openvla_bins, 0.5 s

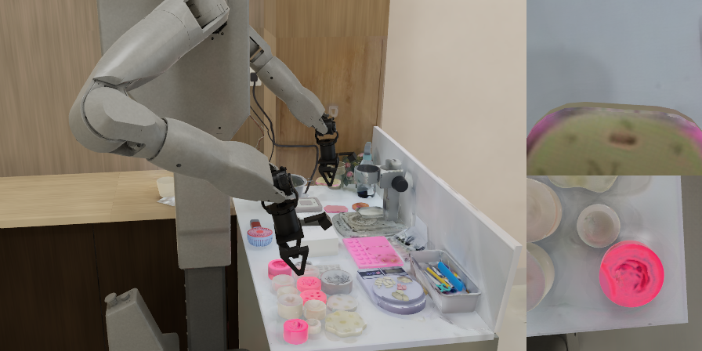R 82 210 1513, 26 90 34, 5 34 -94, 89. L 257 17 2377, 13 94 30, -24 33 -91, 72. Base. Camera 918, 0 -94 -34

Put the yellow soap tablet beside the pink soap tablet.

110 181 136 128 104 138 252 137 169 147 128 133 126 188 128 128 128
